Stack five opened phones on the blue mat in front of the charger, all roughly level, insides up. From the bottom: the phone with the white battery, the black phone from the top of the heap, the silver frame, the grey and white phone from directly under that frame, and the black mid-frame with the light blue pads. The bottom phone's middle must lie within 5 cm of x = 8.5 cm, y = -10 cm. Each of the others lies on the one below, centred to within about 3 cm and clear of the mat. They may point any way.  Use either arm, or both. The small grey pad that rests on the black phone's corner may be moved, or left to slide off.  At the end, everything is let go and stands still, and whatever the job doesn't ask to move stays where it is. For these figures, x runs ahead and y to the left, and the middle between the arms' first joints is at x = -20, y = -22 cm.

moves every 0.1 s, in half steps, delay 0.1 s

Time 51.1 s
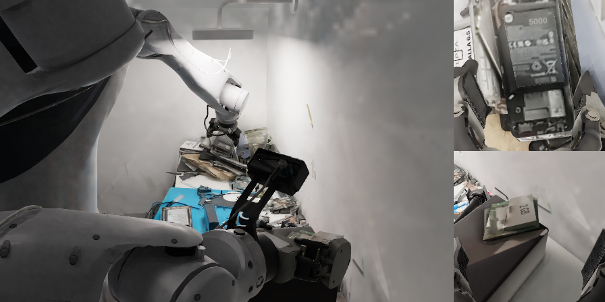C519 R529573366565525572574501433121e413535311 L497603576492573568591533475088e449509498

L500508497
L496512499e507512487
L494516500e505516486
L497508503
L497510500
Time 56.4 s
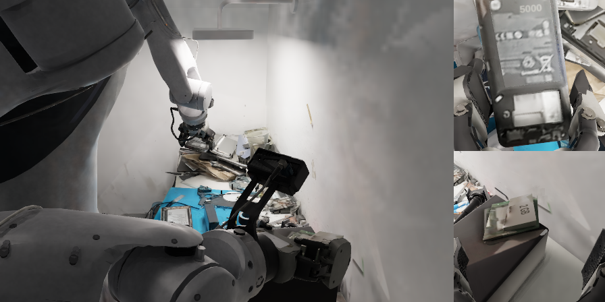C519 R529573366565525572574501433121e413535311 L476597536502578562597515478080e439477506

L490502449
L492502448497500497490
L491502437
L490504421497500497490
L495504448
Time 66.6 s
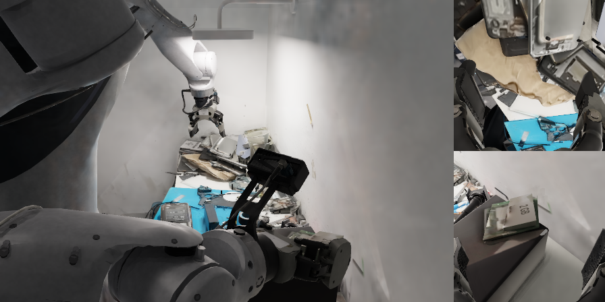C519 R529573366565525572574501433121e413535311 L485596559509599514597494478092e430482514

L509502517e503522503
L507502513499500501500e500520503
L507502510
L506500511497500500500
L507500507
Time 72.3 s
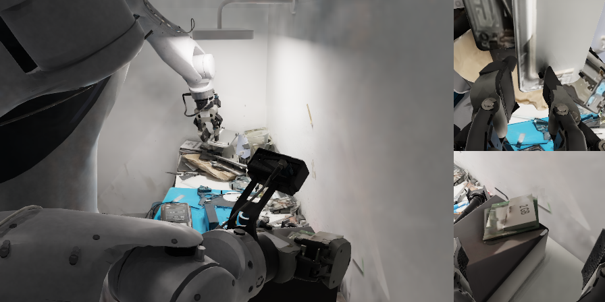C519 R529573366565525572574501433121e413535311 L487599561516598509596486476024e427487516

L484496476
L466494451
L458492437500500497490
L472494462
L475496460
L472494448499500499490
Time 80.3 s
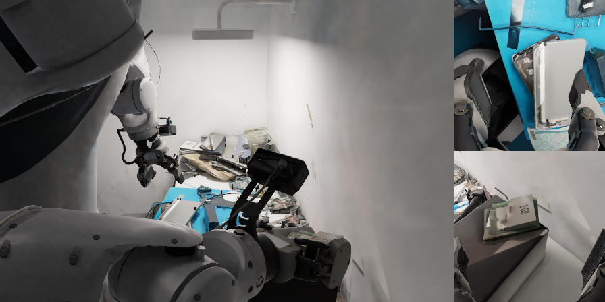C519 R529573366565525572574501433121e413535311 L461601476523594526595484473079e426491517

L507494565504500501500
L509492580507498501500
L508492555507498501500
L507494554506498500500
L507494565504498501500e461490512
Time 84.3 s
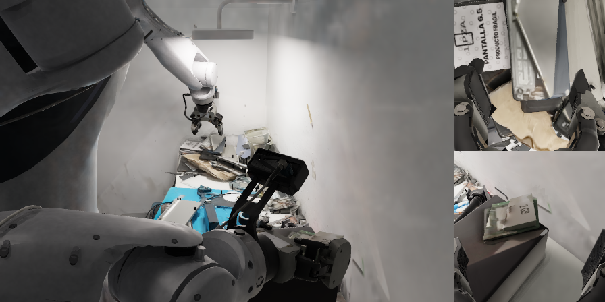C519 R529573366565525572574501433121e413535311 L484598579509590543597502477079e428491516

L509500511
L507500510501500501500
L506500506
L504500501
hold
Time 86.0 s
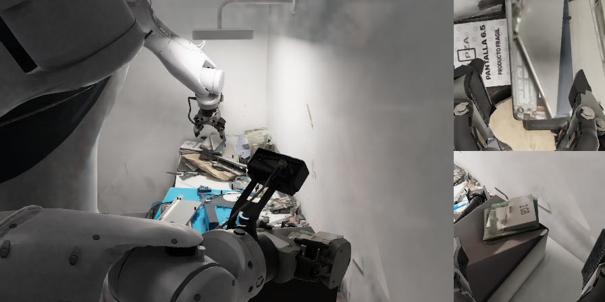C519 R529573366565525572574501433121e413535311 L485602583502588548597511477079e434499512

L501514499
L500514500
L499514501501500501500
L500514500503500503500
L501514499
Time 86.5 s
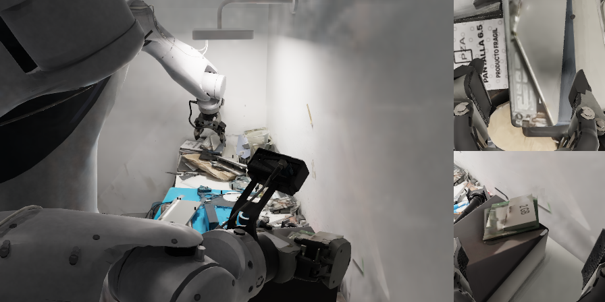C519 R529573366565525572574501433121e413535311 L485605583499587549597513478079e436503511

L500514500
L500514500
L501510499
L503510497
L504512498
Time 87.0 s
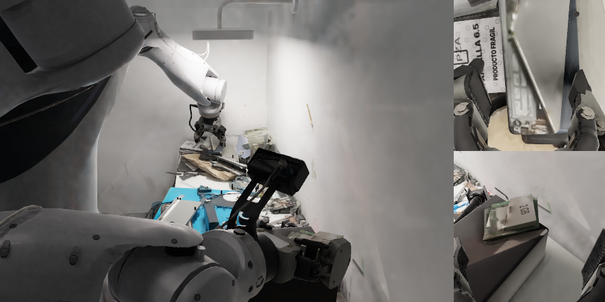C519 R529573366565525572574501433121e413535311 L485608584498586550596515478079e437507509

L503512497
L500500500
L500500500
hold
hold
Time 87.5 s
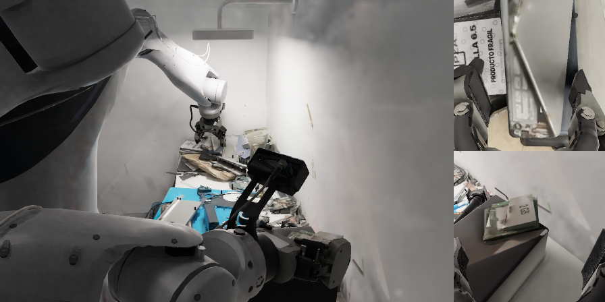C519 R529573366565525572574501433121e413535311 L485609584499587550597514478079e438509508

hold
hold
L507502498
L514504497
L511508497
L503512500
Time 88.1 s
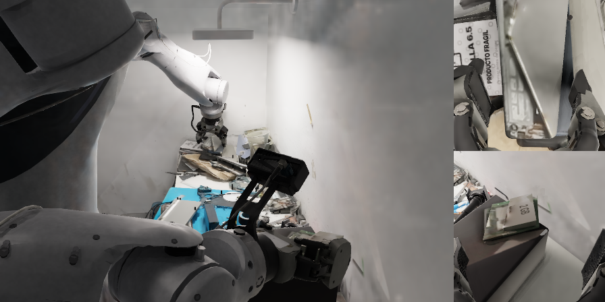C519 R529573366565525572574501433121e413535311 L487609584499587550597514478079e438511507

L500510500
L501508499
L501504499501500501460
L501500501503500500460
L499500501501500501473
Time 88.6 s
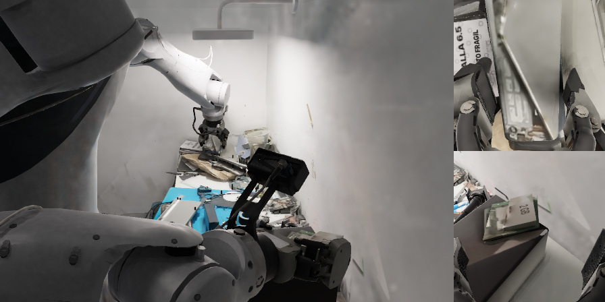C519 R529573366565525572574501433121e413535311 L488611583499586551596514477062e439514506

L497500500500498500478
L497496500500498500478
L497492500500500500478
L497480500498500496490
L499472501498500490490
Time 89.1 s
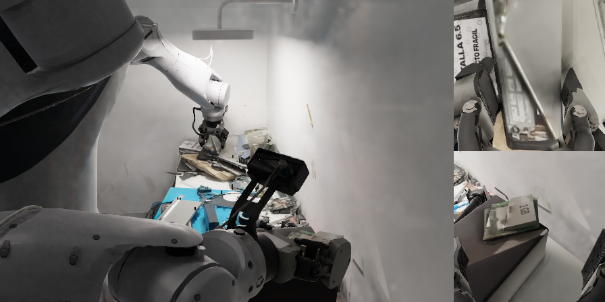C519 R529573366565525572574501433121e413535311 L487610583499586550596514477062e438510507

L499460501497498486490
L497458497497500486490
L501472499497500492490
L503486500
L503496500
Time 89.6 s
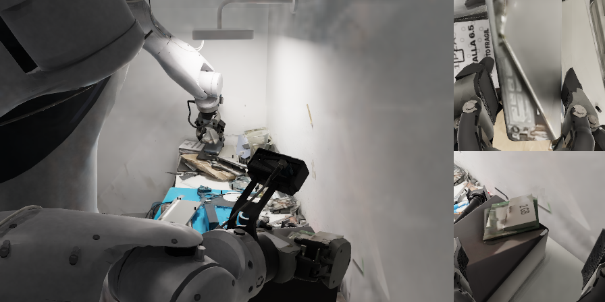C519 R529573366565525572574501433121e413535311 L486604582505587548597507477062e433500513

L504494501
L503496503
L504494504
L503496503
hold
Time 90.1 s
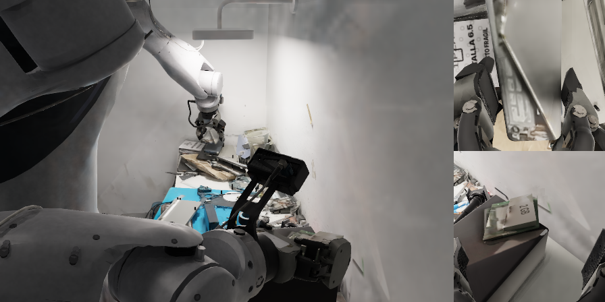C519 R529573366565525572574501433121e413535311 L486604582506587548597506477062e432498514

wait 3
L485498475
L468496450
L459496433496502502490
L476496458
L482494455
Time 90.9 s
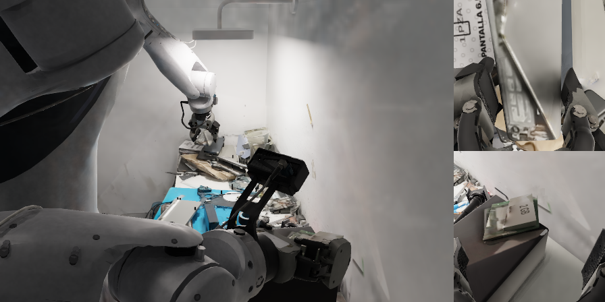C519 R529573366565525572574501433121e413535311 L481603573506588548597506476062e426491517

L476494444
L473498427496502502490e458478515
L483498454e473486511
L488496452
L483494440
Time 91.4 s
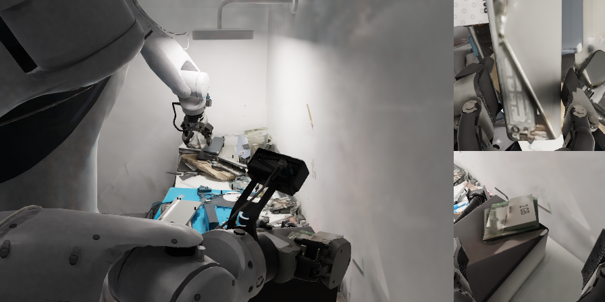C519 R529573366565525572574501433121e413535311 L476601561506588548597506476062e420486519

L478498424497502500490
L489498451
L490496452
L486494439497500500490e503480497
L484498421e507478493
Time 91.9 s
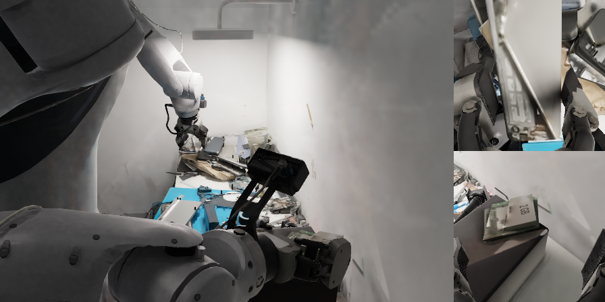C519 R529573366565525572574501433121e413535311 L472600546507589546597505476062e417484520

L489498456
L492500454
L490498441499502501490
L488498420
L495498451e521484490
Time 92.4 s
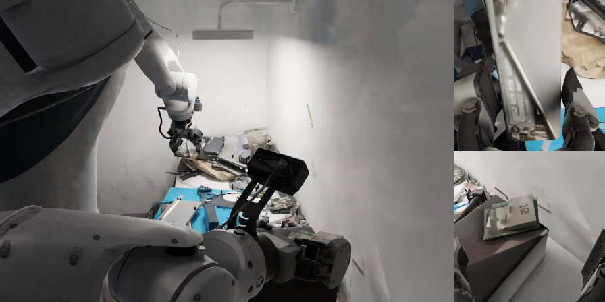C519 R529573366565525572574501433121e413535311 L469599532506589545597505476062e418481519

L496498449e527484487
L492496442
L490500421497504503490
L496502446
L495502448
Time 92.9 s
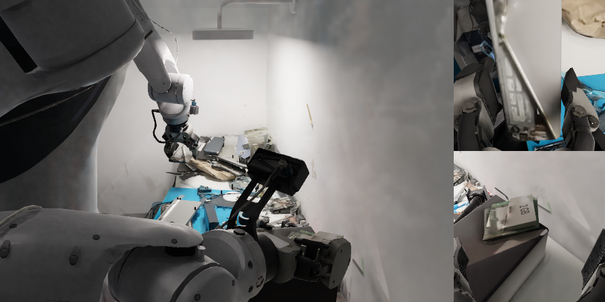C519 R529573366565525572574501433121e413535311 L468599518507589544597506474062e423480517

L493500438
L492502418
L495502448
L496504446496504502490
L496504435
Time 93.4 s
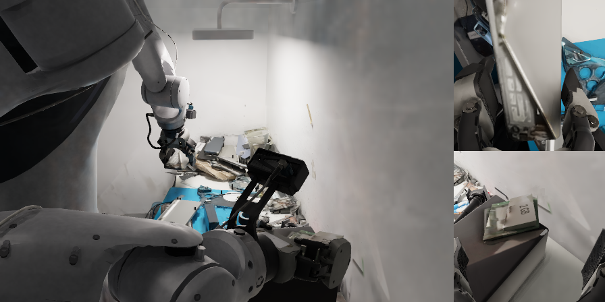C519 R529573366565525572574501433121e413535311 L467598505507589544597505475062e429481514

L494504420
L495504448
L496504449
L497504436497502500490
L495506418496506502490
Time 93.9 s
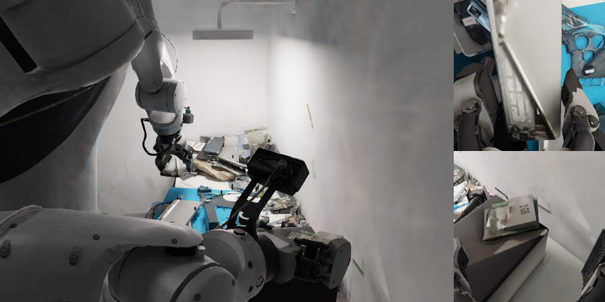C519 R529573366565525572574501433121e413535311 L466598490507590543596505474062e436484510

L496504449
L497506448
L497508436
L497510419496504502490
L499506449
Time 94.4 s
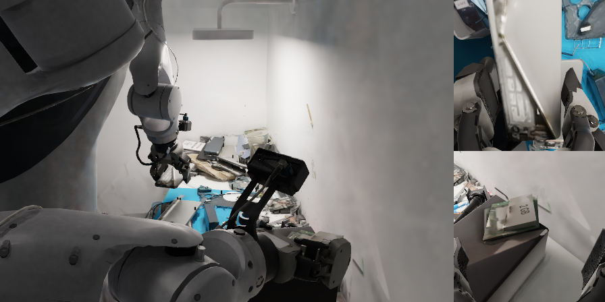C519 R529573366565525572574501433121e413535311 L466599476507590542596505473062e444487504

L500510450e537502461
L500514439e548506444
L498516426499504501490
L500510453
L499520460
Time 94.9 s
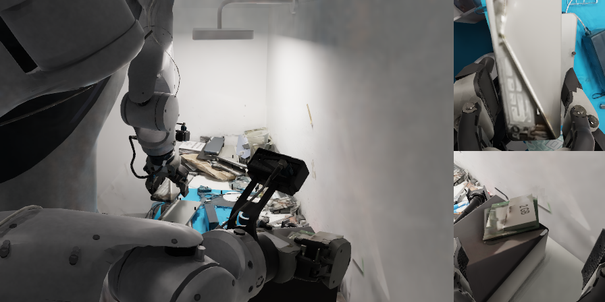C519 R529573366565525572574501433121e413535311 L466602462507591541596505472062e453490494

L501530465497502500490e527510457
L496532460496504502490e529506453
L498524476
L498520479
L495516482497500503490
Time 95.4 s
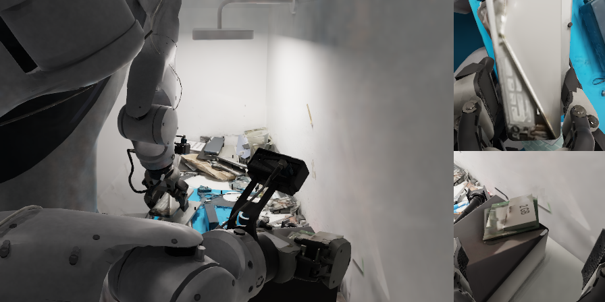C519 R529573366565525572574501433121e413535311 L466608453508592539595504470062e459493486

L496516490
L498516496e509500481
L497516497e509498479
L499514501
L499514501
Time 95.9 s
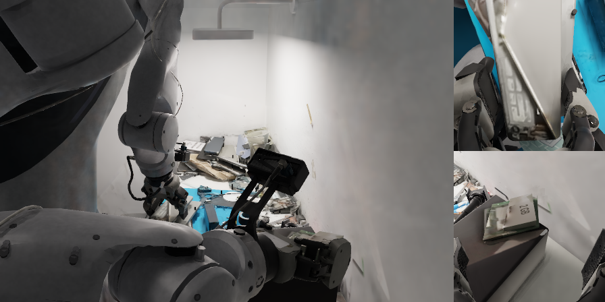C519 R529573366565525572574501433121e413535311 L466611452507592538596505471062e460495483

L497516500
L499510499
L496506499
L497502497
L497502497
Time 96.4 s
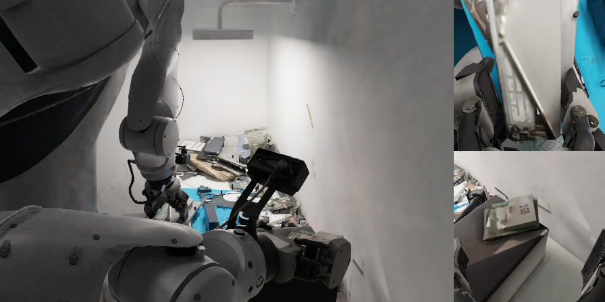C519 R529573366565525572574501433121e413535311 L466613452507592538596505471062e460496482

L497502497
L497502497
hold
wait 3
L499502501500502500514
L499502501500502500513
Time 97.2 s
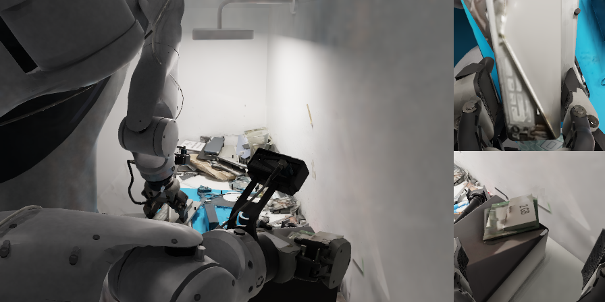C519 R529573366565525572574501433121e413535311 L466613452507592538595505470063e460496482

L499500501500500500511
hold
hold
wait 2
L500492500
L500484500
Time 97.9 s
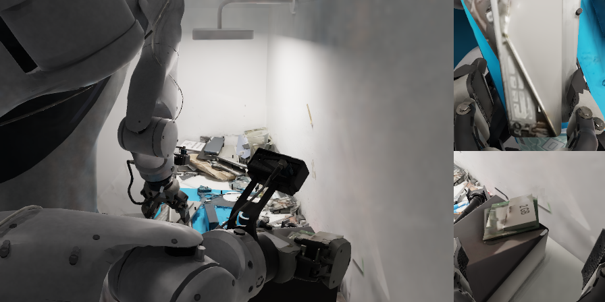C519 R529573366565525572574501433121e413535311 L466613452507592538595505470075e460495482

L503474500
L503466500
L505466530507498498525
L508470558513496495525
L507474573514494494515
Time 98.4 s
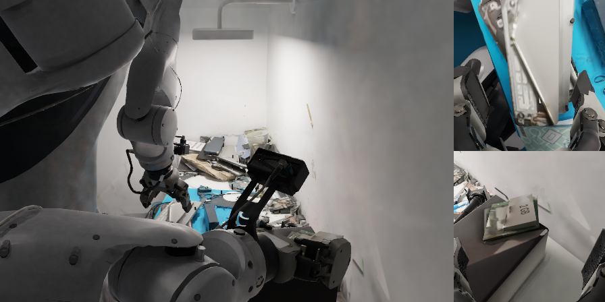C519 R529573366565525572574501433121e413535311 L466606455508591541596505471091e459491484

L504484548510496496500
L505490549507498498500e494470503
L504492562507498498500e489466512
L506488580508498497500
L501492554
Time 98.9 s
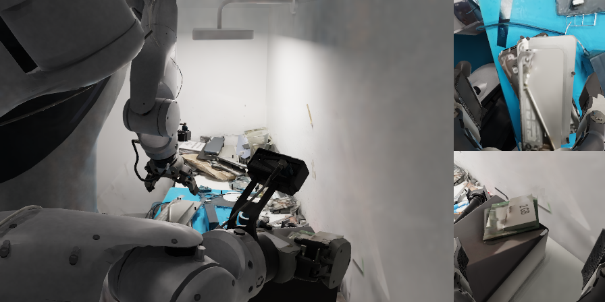C519 R529573366565525572574501433121e413535311 L468603472509587548597504474099e456484488

L501492554504498498500
L503494564504498498500
L502494579507496498500
L501496554
L503496555
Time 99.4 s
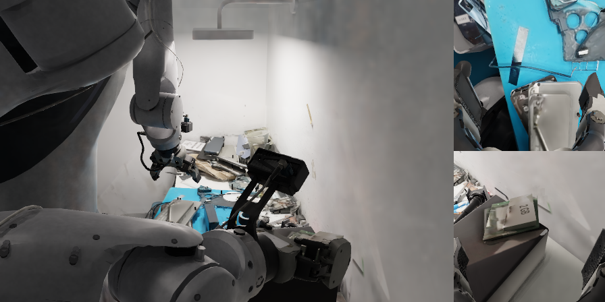C519 R529573366565525572574501433121e413535311 L468601486509586551597504476099e451479494

L506496566504498498500
L505494582506496497500
L503496552
L503496555503498500500
L507498565503498500500
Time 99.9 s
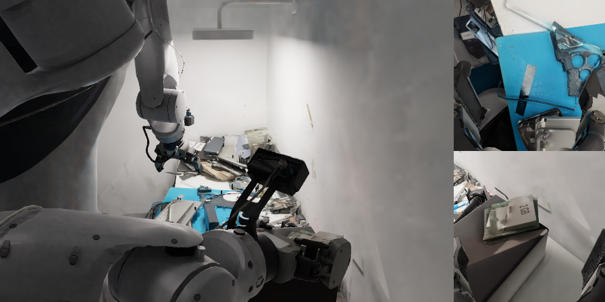C519 R529573366565525572574501433121e413535311 L469601500510585552597503477099e446477500

L508494582504496498500e467494532
L505496555e475498523
L503498555
L504498565503498500500
L508496582506496500500
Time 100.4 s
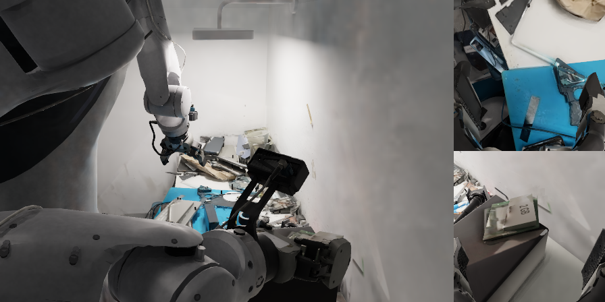C519 R529573366565525572574501433121e413535311 L470601515509584554598503479099e441475504

L505498555
L505496555
L506498566501498499500
L509496583e472504523
L504498556e481506517
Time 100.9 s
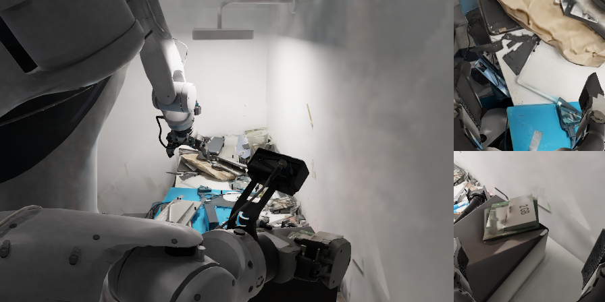C519 R529573366565525572574501433121e413535311 L472600531509583555598503479099e437475507

L505500552
L507502562500498500500
L509498580
L504500554
L505500552501496501500
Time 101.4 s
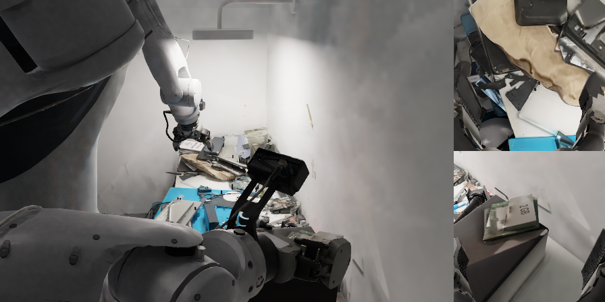C519 R529573366565525572574501433121e413535311 L475600545509583555598502481099e434476510

L509502563
L512498580
L505500555e489518512
L507502554501496501500e492522512
L517504560
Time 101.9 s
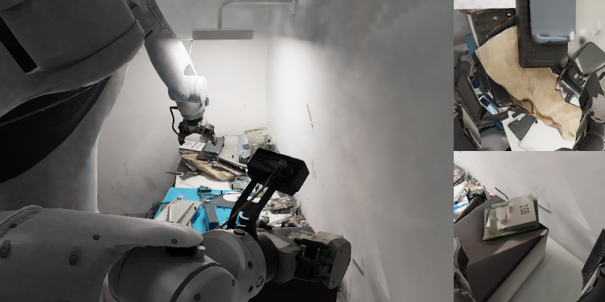C519 R529573366565525572574501433121e413535311 L477601559507584555598503483099e433480512

L522500576
L512500551500498500500
L514502549
L521502559
L523500569500498500500
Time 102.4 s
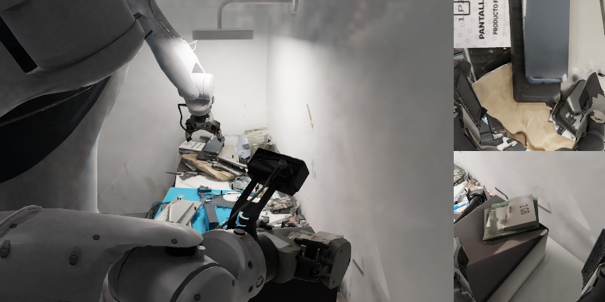C519 R529573366565525572574501433121e413535311 L482601573507584554599502484099e435487512

L515502551
L516502541
L519502535
L519500532500498500500
L513502527
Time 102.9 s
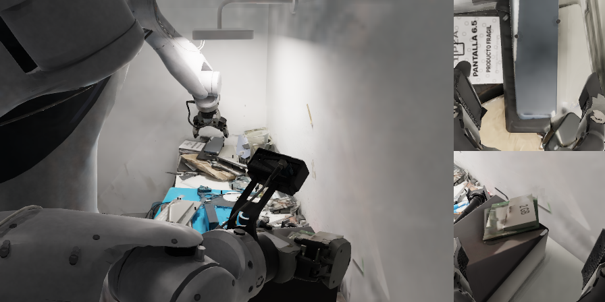C519 R529573366565525572574501433121e413535311 L487602583506585552599501486099e438495510

L510502521
L509502517
L507500515
L506500514
L505500513
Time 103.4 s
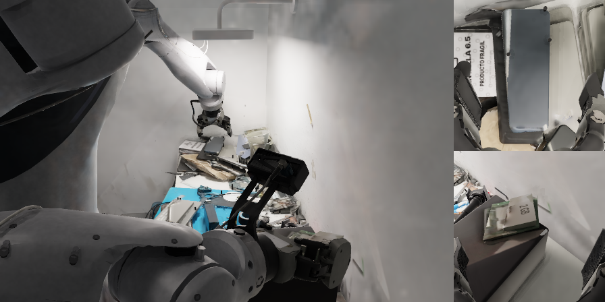C519 R529573366565525572574501433121e413535311 L490602587506585552599501486099e439502509

L505500513
L503500511
L502500507
hold
hold
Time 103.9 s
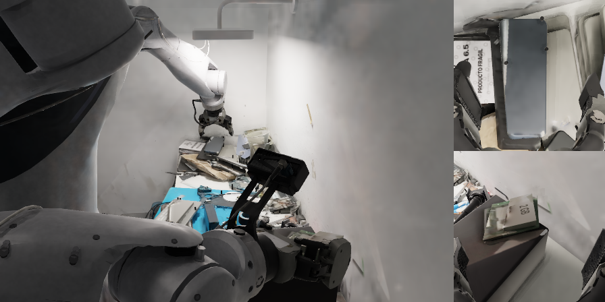C519 R529573366565525572574501433121e413535311 L491602589506585553599501486099e440506507

hold
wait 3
L499504499503502500474
L499510499506506500474
L498514496506508500484
L496512499507508501500
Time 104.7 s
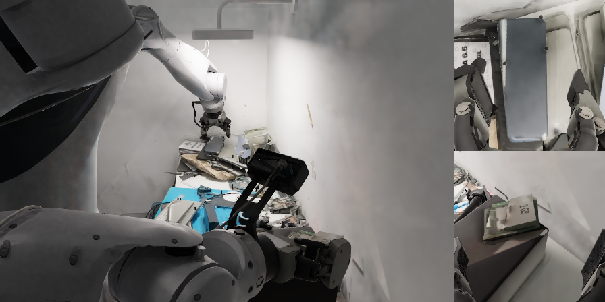C519 R529573366565525572574501433121e413535311 L491604589508583555598502482074e440505508

L496508499506506500500
L497508497504506498500
L499508499506508500500
L496510499506510500500
L497510497507510498500
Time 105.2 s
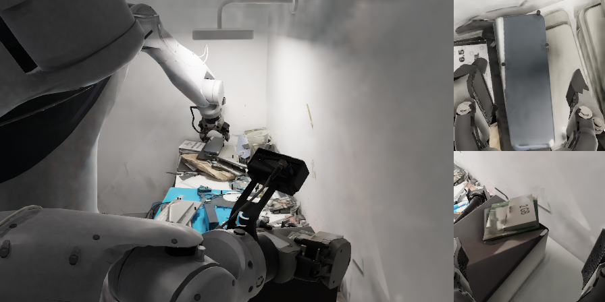C519 R529573366565525572574501433121e413535311 L491606588512580559597504475074e439504508

L496508499506506500500
L497510500
L499510501
L500514500
L501510499
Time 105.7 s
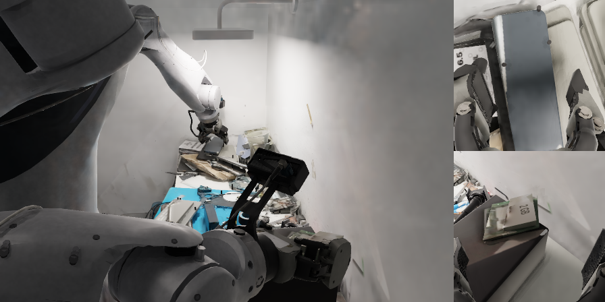C519 R529573366565525572574501433121e413535311 L489609588514578561596505473074e439506508

L501512499
L503512500
L504512498
L508506497
L514502497
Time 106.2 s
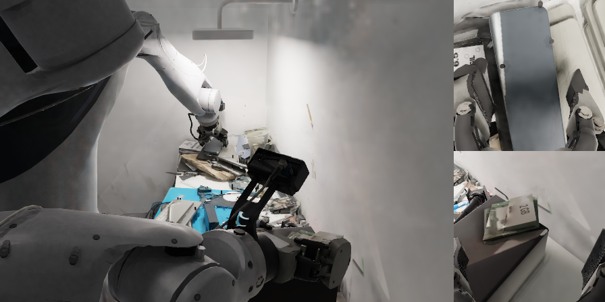C519 R529573366565525572574501433121e413535311 L490611588513578561596505473074e439509507

L511500497
L511502497
L514502497
L515502495
L511502497
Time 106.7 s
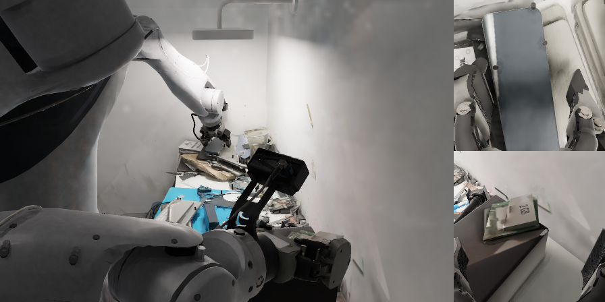C519 R529573366565525572574501433121e413535311 L493611588514578561596505472074e440512506

L511502497
L513502495
L515500495
L508500497
L504500498
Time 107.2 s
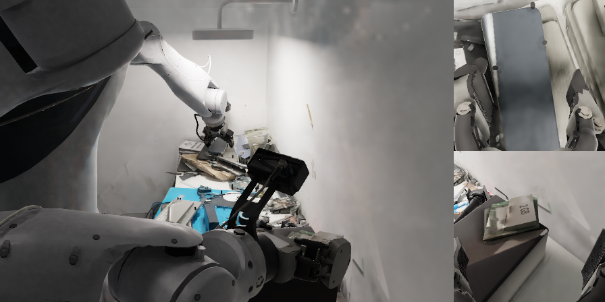C519 R529573366565525572574501433121e413535311 L495611588514578561596505472074e441514504

hold
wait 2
L499498499
L494494500
L494464503
L499438504
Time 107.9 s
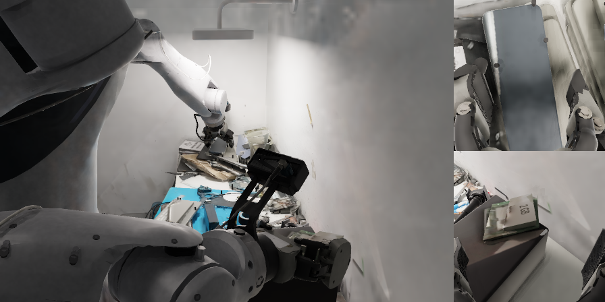C519 R529573366565525572574501433121e413535311 L494610587514578560596505473074e440509506

L490440479491496489460
L473462453481494482460
L472480448480494486473
L482480447483492483492e446444534
L484482435480490478500e432450537
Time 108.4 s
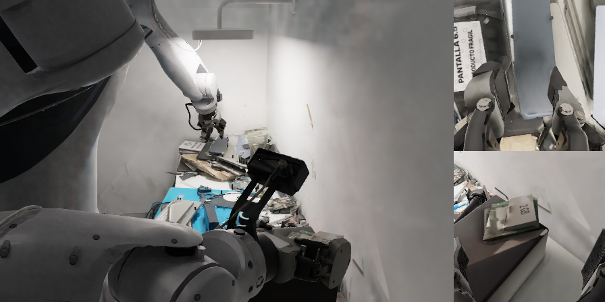C519 R529573366565525572574501433121e413535311 L490601579519582553597493476034e434491512

L486486448483492481500
L492486445484492479500
L490486435482490475500
L492490451485492481500
L496492449487492479500
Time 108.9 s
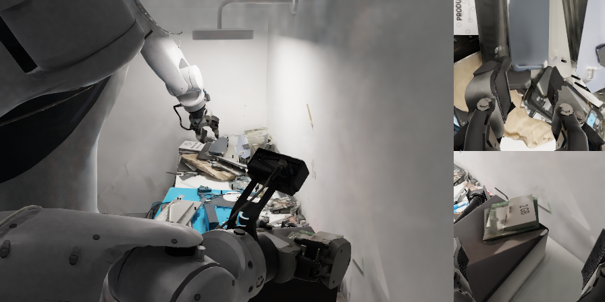C519 R529573366565525572574501433121e413535311 L486598564532585542595471487034e419483519

L500490436485488472500
L496496452488492483500
L500496456491490480500e458510512
L506494445489486471500e448518514
L500506431484484468500
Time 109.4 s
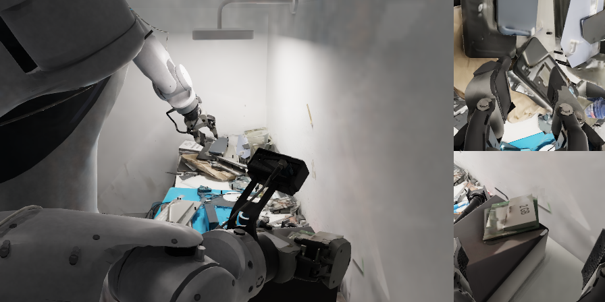C519 R529573366565525572574501433121e413535311 L487596551546580538587450500034e410483522

L504508435487484468500
L506510442489482468500
L506514445491482469500
L507516452494482469500
L508518460495484473500
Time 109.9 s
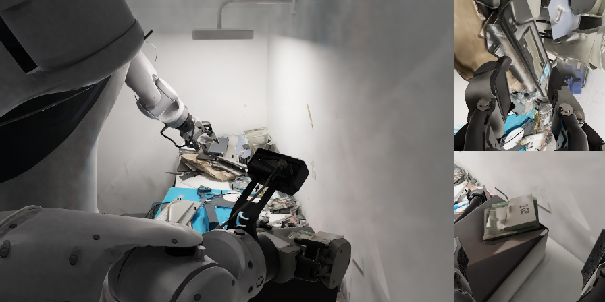C519 R529573366565525572574501433121e413535311 L489597539561567541568428516034e405490524

L505516472497490483500
L508514477498490484500e507536498
L511510483500488480500e508540497
L508514483498490482500
L505512489498494490500
